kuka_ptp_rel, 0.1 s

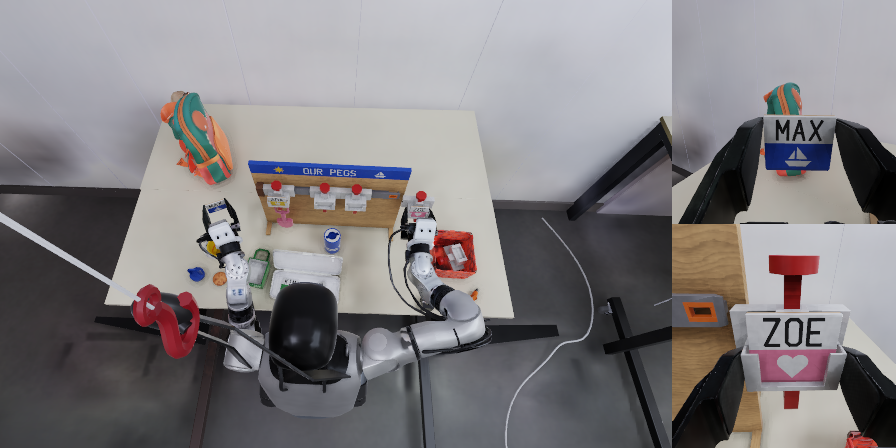R joints -88 -92 115 -17 93 -42 -30, 385 -253 203, 100 -1 -4, -1 -100 1, 56. L joints -28 14 17 -42 -7 47 20, 346 271 258, 88 41 23, 42 -91 0, 47. Camera -107 -45 1069, 46 1 -89, 4 -100 1

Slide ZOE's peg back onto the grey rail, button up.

R: PTP_REL {A1 0.06, A2 -0.02, A3 -0.18, A4 0.03, A5 0.12, A6 0.10, A7 0.06}
R: GRIP(15.3)
L: GRIP(2.1)
